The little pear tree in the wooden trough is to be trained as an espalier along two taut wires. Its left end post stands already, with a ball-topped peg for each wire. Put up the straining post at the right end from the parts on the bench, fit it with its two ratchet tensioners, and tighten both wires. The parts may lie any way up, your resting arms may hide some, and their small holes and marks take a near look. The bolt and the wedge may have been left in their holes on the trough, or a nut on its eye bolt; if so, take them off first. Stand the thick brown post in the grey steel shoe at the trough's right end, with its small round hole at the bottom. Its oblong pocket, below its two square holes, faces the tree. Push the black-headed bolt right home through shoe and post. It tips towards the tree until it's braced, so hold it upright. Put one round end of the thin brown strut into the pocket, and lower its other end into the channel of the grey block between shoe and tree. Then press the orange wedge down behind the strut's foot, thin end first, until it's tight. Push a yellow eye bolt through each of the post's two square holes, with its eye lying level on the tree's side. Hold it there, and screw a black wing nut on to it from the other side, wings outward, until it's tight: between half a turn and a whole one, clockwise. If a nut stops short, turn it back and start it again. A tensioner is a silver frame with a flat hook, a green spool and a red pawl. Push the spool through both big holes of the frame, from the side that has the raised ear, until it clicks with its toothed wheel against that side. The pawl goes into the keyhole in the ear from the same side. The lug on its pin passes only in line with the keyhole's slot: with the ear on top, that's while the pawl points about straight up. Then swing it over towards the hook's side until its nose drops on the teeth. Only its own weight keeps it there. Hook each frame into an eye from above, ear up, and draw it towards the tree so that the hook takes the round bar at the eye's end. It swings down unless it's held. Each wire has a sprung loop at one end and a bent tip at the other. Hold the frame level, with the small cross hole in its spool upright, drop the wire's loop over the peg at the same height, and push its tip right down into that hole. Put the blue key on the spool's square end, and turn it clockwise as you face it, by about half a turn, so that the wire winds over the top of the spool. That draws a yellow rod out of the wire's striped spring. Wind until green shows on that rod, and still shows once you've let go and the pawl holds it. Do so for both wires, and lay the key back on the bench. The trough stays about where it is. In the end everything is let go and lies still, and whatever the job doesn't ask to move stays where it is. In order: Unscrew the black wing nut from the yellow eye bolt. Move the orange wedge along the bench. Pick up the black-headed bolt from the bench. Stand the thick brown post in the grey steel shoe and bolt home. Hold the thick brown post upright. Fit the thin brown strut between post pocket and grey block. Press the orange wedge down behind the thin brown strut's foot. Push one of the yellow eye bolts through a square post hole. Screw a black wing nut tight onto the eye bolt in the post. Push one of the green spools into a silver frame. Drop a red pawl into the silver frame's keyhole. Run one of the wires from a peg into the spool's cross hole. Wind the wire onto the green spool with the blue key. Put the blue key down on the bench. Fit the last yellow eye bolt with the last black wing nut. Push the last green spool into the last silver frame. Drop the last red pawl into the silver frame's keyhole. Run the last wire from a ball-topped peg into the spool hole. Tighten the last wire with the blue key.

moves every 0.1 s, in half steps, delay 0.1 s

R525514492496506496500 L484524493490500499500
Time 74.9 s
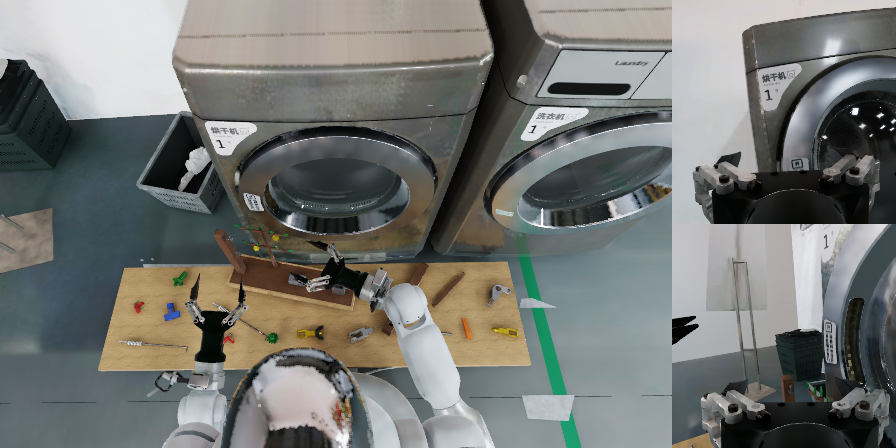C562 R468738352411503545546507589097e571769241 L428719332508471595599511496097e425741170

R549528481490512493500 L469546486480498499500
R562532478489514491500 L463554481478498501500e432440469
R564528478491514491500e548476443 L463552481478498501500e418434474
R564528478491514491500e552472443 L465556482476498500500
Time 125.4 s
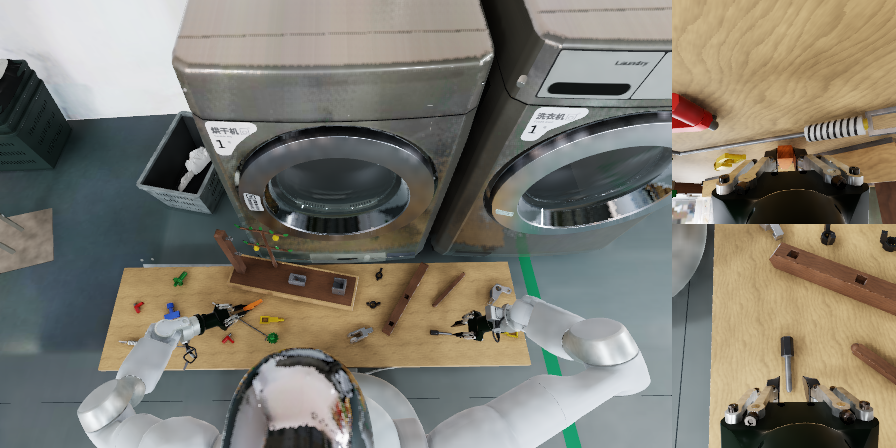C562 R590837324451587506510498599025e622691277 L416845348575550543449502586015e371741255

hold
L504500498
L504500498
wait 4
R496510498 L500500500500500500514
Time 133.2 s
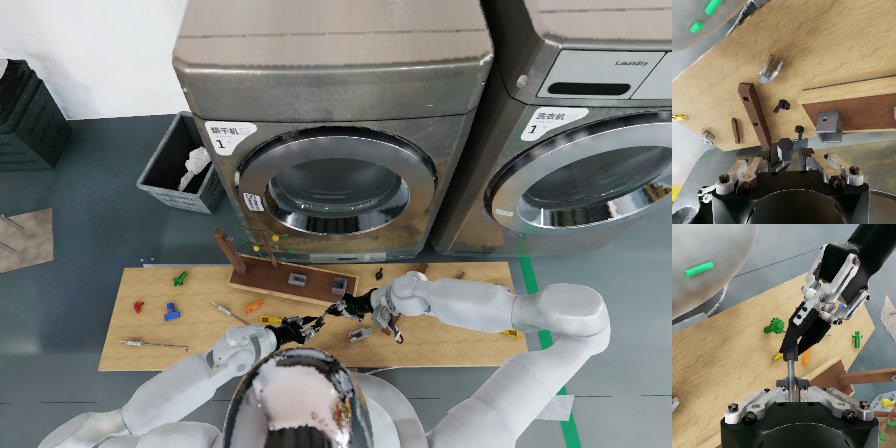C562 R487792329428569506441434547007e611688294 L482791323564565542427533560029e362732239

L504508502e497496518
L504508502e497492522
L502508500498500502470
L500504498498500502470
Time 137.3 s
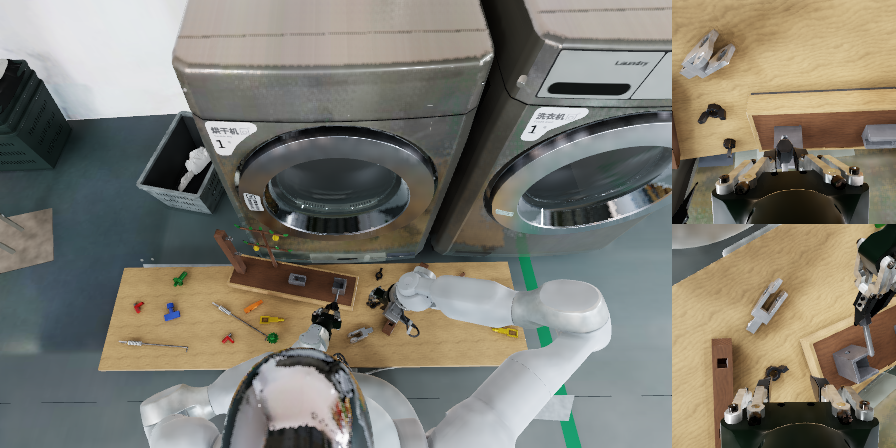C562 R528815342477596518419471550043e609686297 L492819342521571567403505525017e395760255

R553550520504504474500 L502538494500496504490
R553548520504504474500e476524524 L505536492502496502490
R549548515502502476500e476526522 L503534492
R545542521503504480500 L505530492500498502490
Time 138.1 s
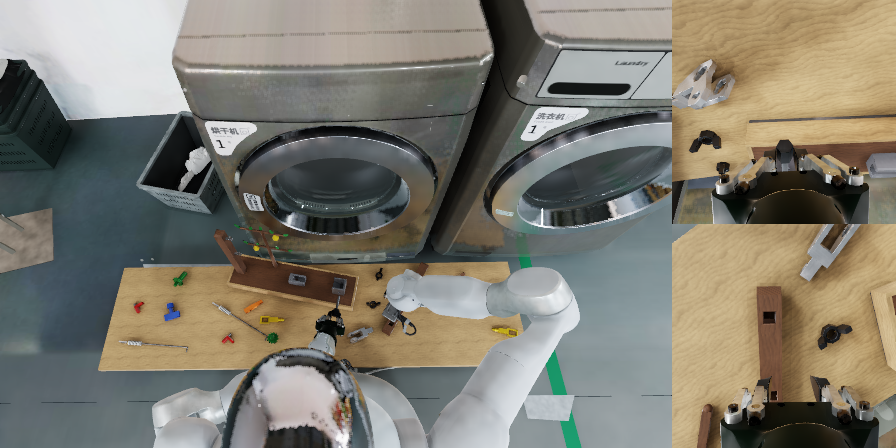C562 R546830349506597523416492554043e600692305 L493829340516571568402502521017e400763254

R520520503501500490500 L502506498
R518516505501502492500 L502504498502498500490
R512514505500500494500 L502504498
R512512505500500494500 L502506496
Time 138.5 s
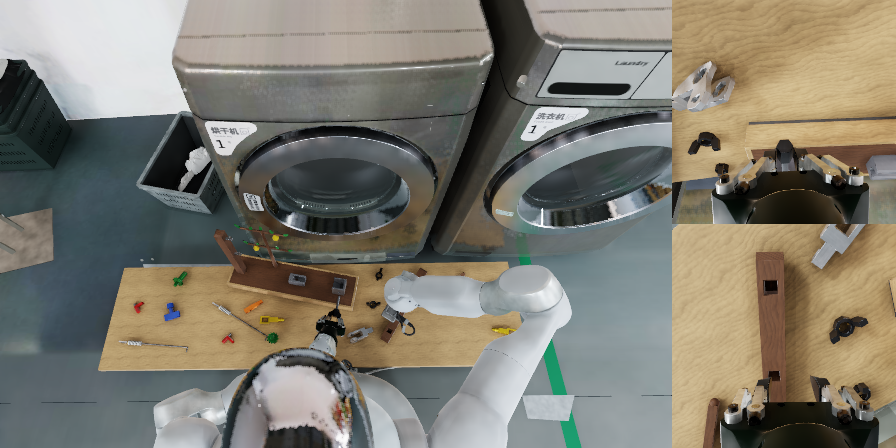C562 R549833350511597523416496554043e597694307 L493831340515571569402502520017e400763253

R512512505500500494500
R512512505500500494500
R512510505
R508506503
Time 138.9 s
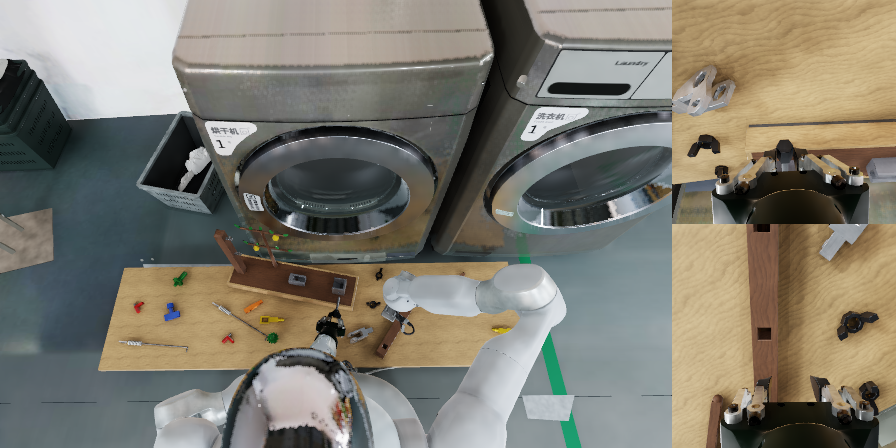C562 R551835351514596523416499554043e596695308 L493831340515571569402502520017e400763253

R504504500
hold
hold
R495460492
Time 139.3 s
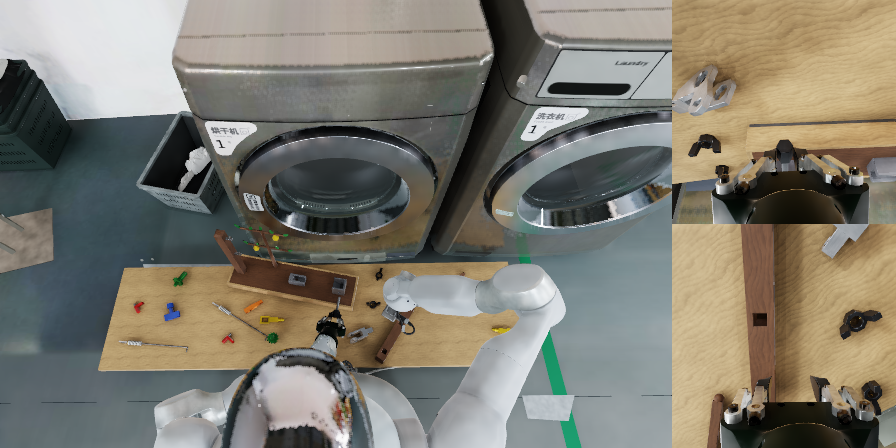C562 R552835351514596523416499554043e596694308 L493831340515571569402502520017e400763253

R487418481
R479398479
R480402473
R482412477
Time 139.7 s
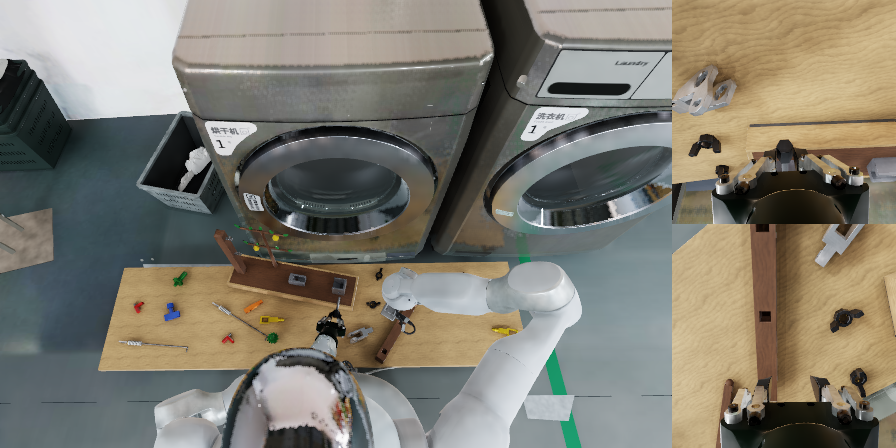C562 R549817347515596523416500554043e601685305 L493831340515571569402502520017e400763253

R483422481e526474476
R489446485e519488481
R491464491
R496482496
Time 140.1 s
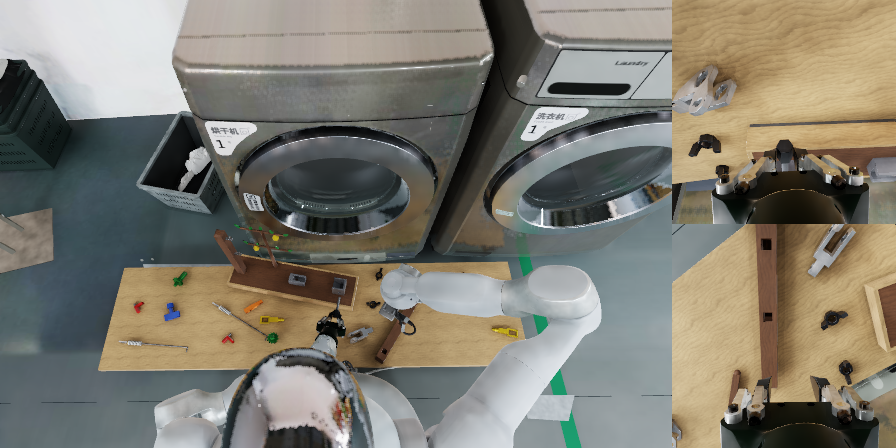C562 R547805344515596523416500554043e604680301 L493831340515571569402502520017e400763253

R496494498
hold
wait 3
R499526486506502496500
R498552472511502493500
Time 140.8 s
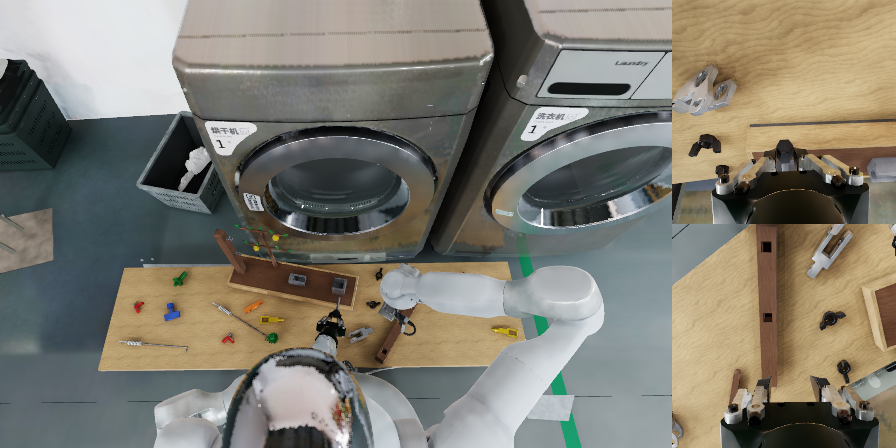C562 R547805344515596525416499555043e604680301 L493831340515571569402502520017e400763253

R495564456509498493500
R495562460509498493500
R495564460509498493500e483568513
R495560462508498495500e488574505
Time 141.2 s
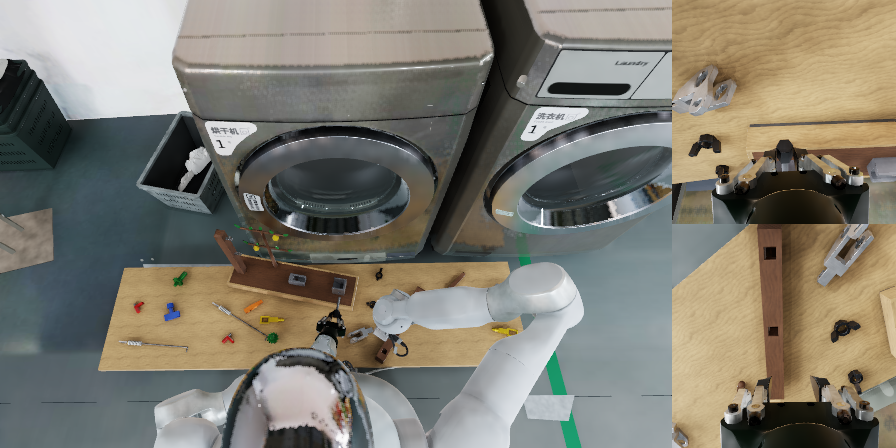C562 R547816338520592533417499555043e600689305 L493831340515571569402502520017e400763253

R494556464508502495500
R496548474508500495500
R498542474506504498500
R501528488506502498500e515568459
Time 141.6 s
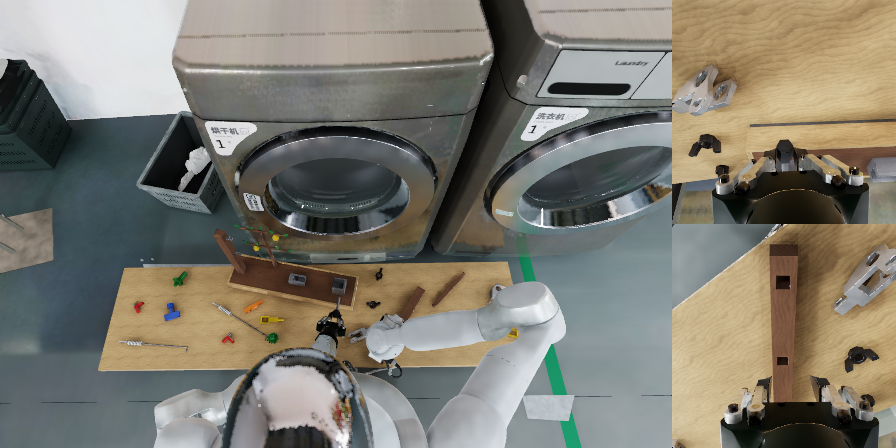C562 R546827331524589538416499554043e600707302 L493831340515571569402502520017e400763253

R501524488504502498500
R501518492
R499518492502502498500
R498514496e502536476
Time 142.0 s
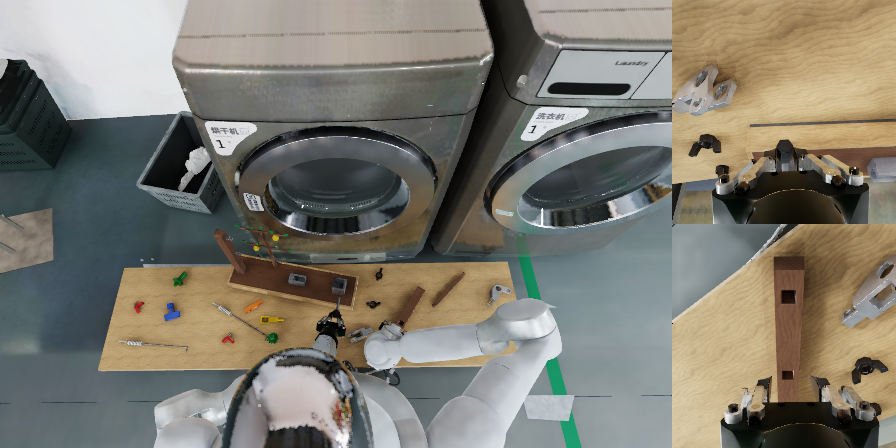C562 R546832328526587541417499555043e602718295 L493831340515571569402502520017e400763253

R498514494502500498500e504534474
R502510498
R500510496502500500500
R500510496504500498500
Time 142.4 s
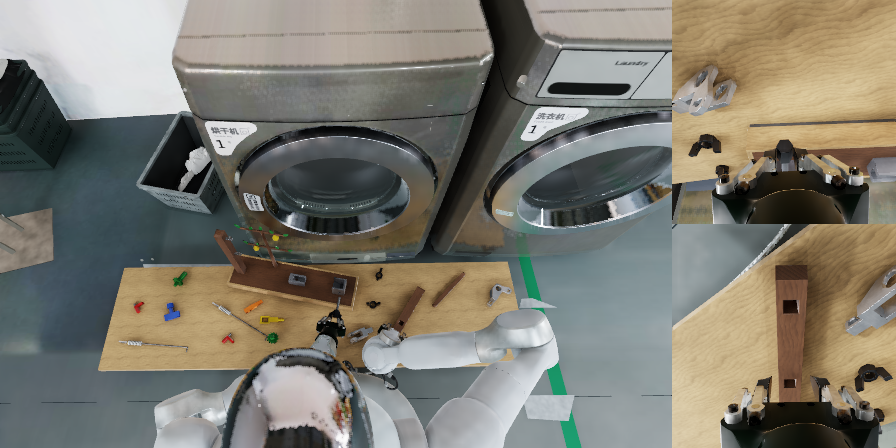C562 R546834327526587542417498555043e602724291 L493831340515571569402502520017e400763253

R500510494e506532470
R500508496e508526472
R504502502
R502498504
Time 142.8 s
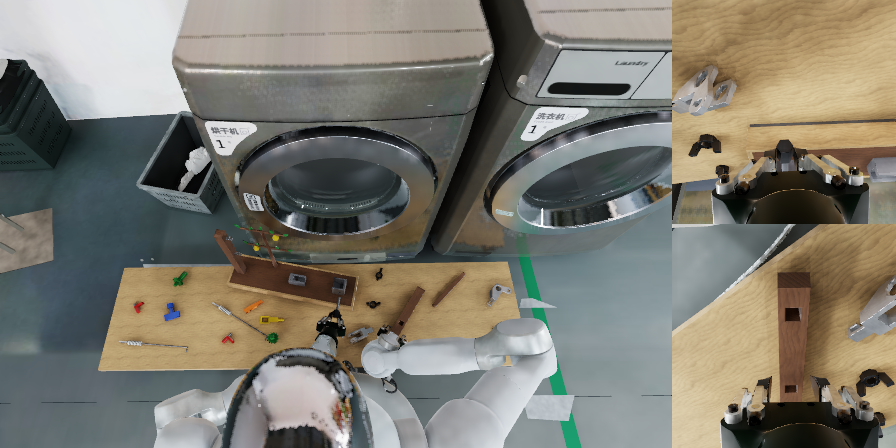C562 R545836326527586543417499555043e603727288 L493831340515571569402502520017e400763253

hold
hold
R506512506
R507522511
R509526511e504524474
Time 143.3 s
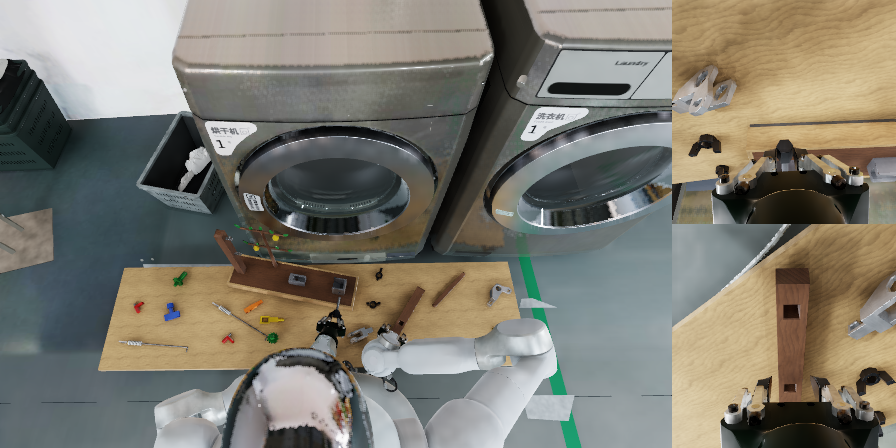C562 R546838327527586543417499555043e603728287 L493831340515571569402502520017e400763253

R505522510e504528468
R507516511
R505512512
R504514506
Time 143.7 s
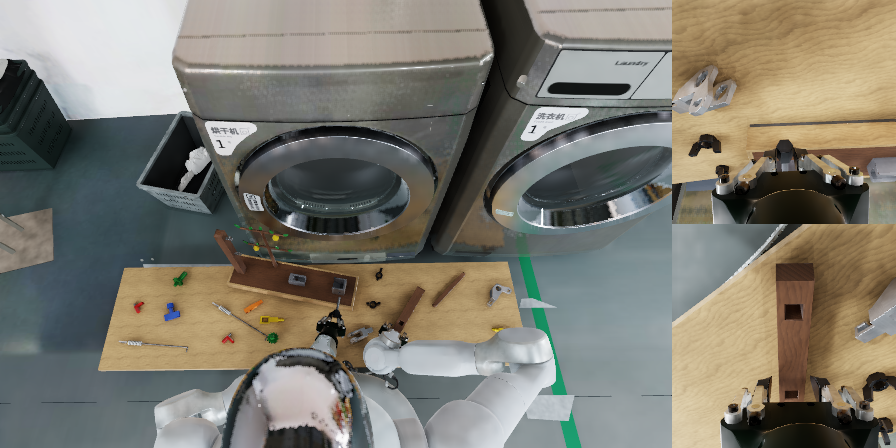C562 R547841329527586543417499555043e603732284 L493831340515571569402502520017e400763253

R502514504e502522474
R500512504e502526470
R506508504
R505506508
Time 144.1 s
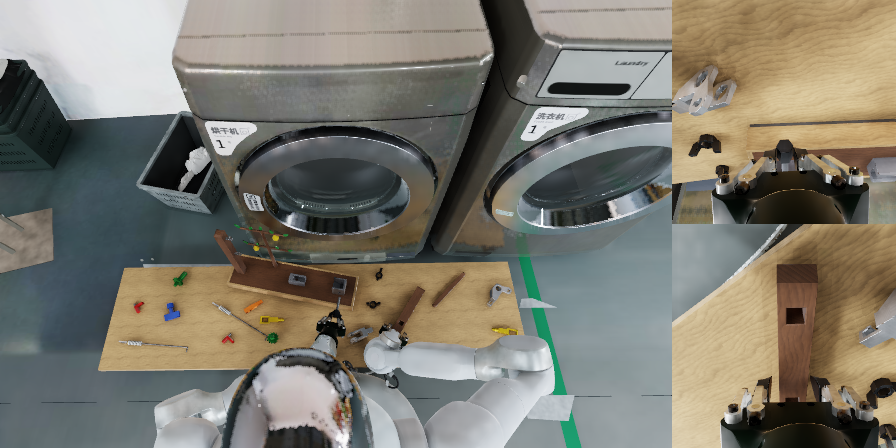C562 R548844329527586543417499555043e603735280 L493831340515571569402502520017e400763253

R502506504500500500460
R500504500500500500460e499510490
R498502500500500500468e499510490
R498502498500500500470
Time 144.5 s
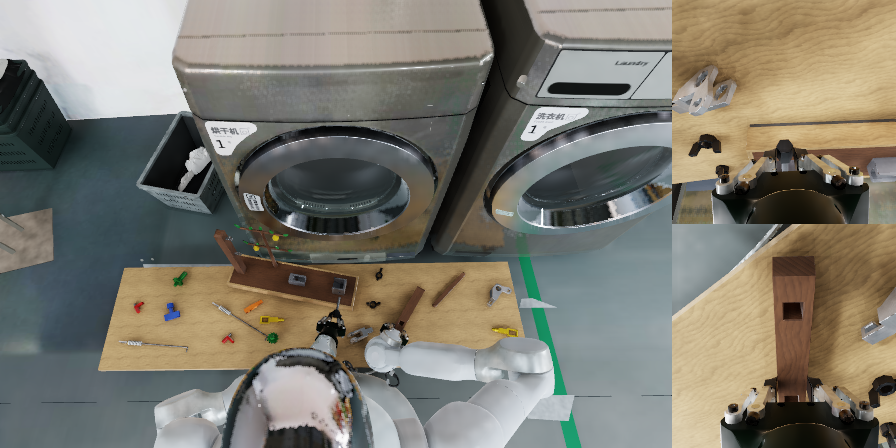C562 R549844330527586543417499555030e604735279 L493831340515571569402502520017e400763253

R498502498500500500470
R498502498500500500470
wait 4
R496476502498502504490
R492452503498504506490
R483434515497508512490
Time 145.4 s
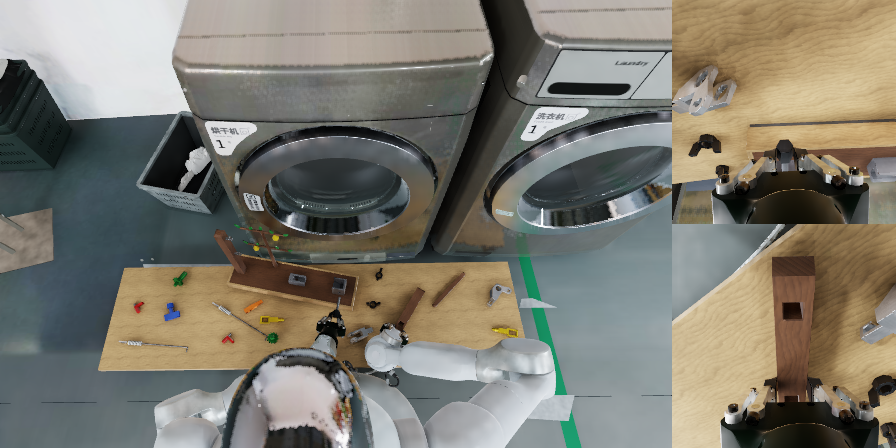C562 R548842330527587542417498556030e605735279 L493831340515571569402502520017e400763253

R475432518495510520490e523480486
R468428528494514526490e525480482
R466428530492518530490
R464428536492518530490
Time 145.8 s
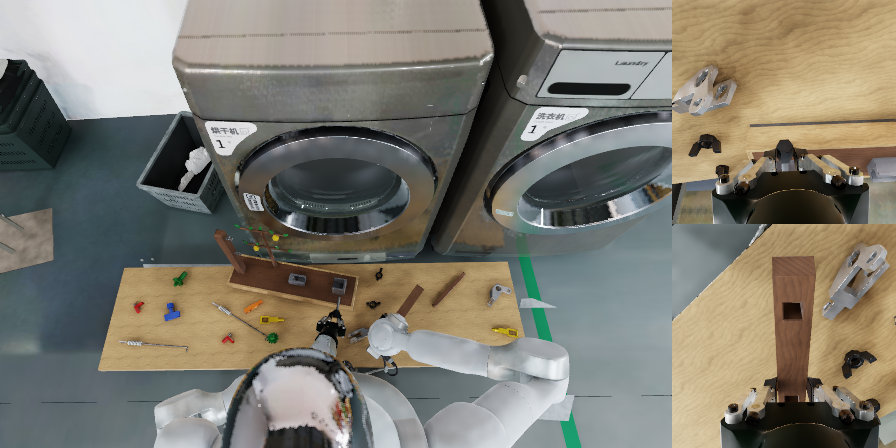C562 R541828332515594532425489565030e609730277 L493831340515571569402502520017e400763253

R465430538492518530490
R464436536492518530490
R465438538494518530490
R466440536494518530490
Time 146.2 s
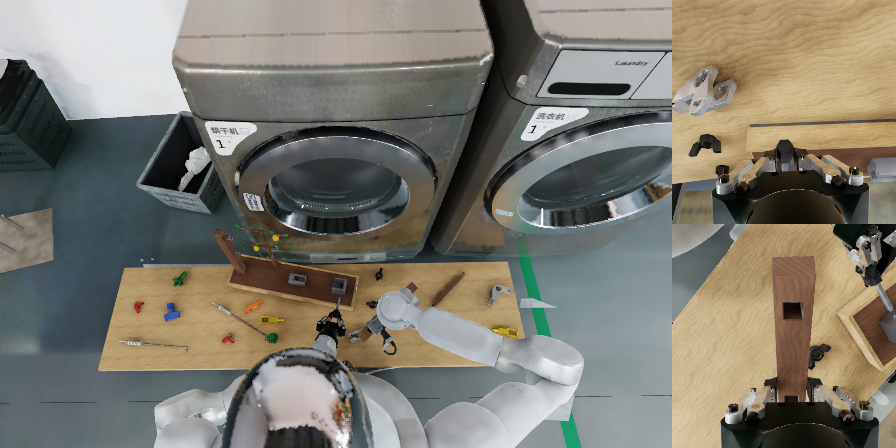C562 R534818336500597524436481575030e611726276 L493831340515571569402502520017e400763253

R470442536492520530490
R470446536492520530490
R469446538492518528490
R468450534490518527490
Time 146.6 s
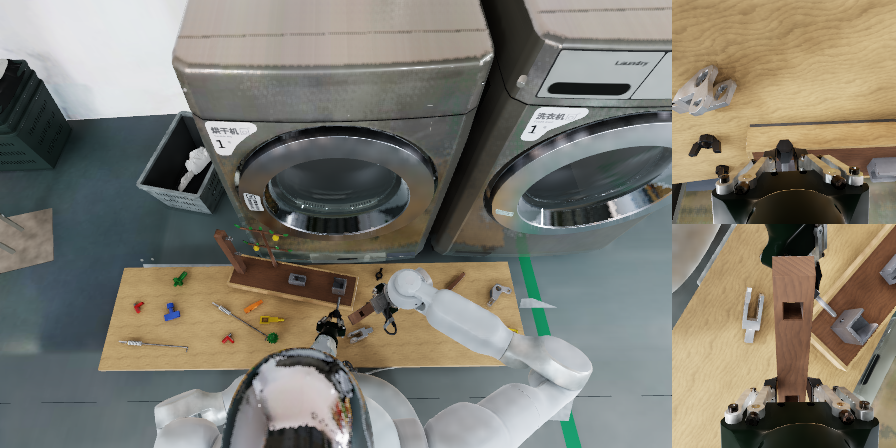C562 R526807341481597517452476584030e613725275 L493831340515571569402502520017e400763253

R466452536492520530490
R466454534492520530490e502498500
R468456530490518529490e500498500
R472458534490518529490
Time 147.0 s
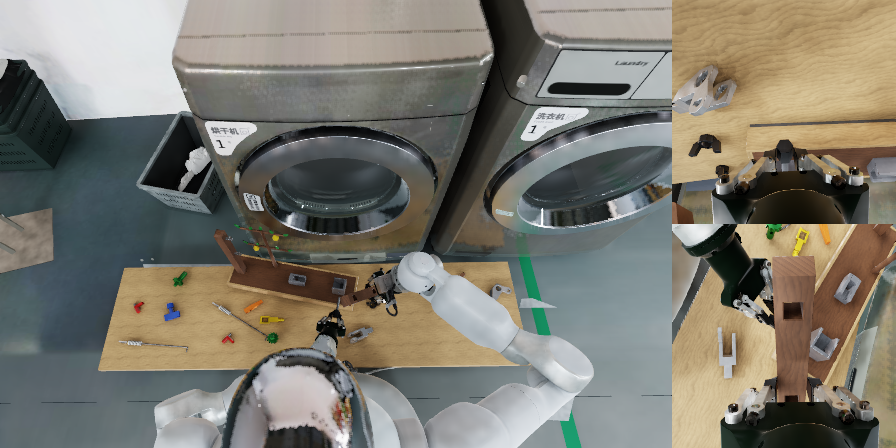C562 R517797346460591512471475592030e612726275 L493831340515571569402502520017e400763253

R470460534490520529490
R466462532490518529490
R464464530490518529490
R466466530490520529490
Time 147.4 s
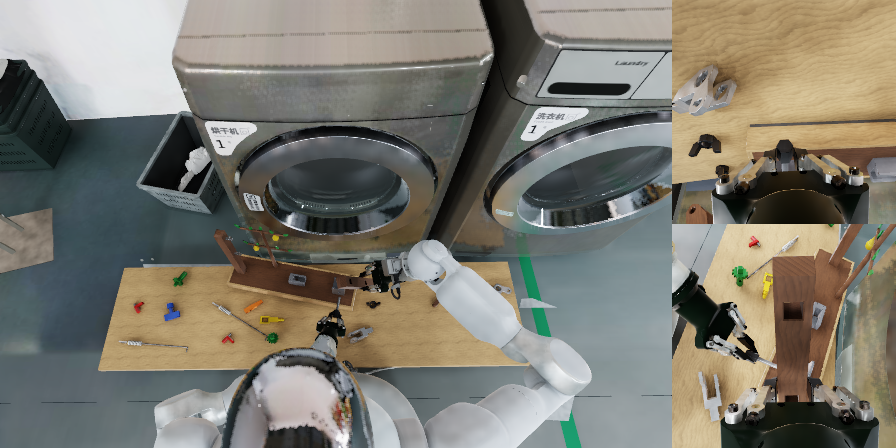C562 R510789352443581511489479597030e611729275 L493831340515571569402502520017e400763253

R464468530490520529490
R464468530490518529490
R464470528490518529490
R470476528492516528490
